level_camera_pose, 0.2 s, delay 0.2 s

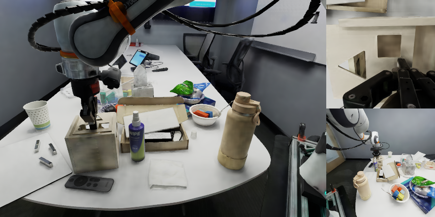R -219 308 479, 1 100 0, 18 0 -98, 0. Camera 449, 1 45 89, 100 -2 0
R445577370501600500518500402000

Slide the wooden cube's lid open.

R443580381501600501520500402000
